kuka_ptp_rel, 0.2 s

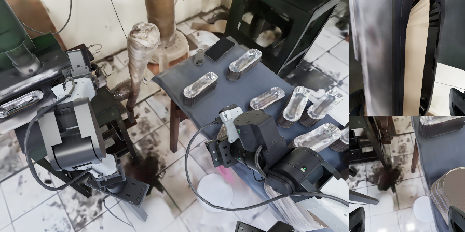R joints 58 59 61 -48 7 7, 174 -21 244, 47 52 -72, 74 -67 0, 83. L joints 38 79 47 -12 -19 -106, 263 536 141, 34 68 -65, 31 58 76, 80. Camera -120 1 790, 49 19 -85, 36 -93 0

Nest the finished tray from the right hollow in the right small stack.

R: GRIP(83.8)
L: PTP_REL {A1 1.43, A2 0.73, A3 3.11, A4 -2.78, A5 2.63, A6 2.00}
L: GRIP(59.5)
